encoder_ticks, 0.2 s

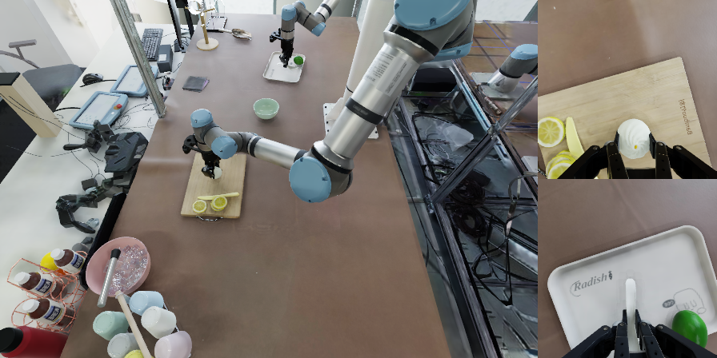R joints 34 -97 110 -64 113 94, 333 -444 42, 0 0 -100, -50 -87 0, 15. L joints -55 -122 -70 -109 -125 -30, 636 399 49, 0 0 -100, -27 -96 0, 49. Camera 375 1112 1012, 2 -58 -81, -100 -4 1
2439,940,3303,1323,3331,3113,15,1427,661,1250,802,624,1704,49

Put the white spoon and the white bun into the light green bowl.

2477,962,3407,1186,3355,3080,0,1405,671,1154,900,613,1725,9
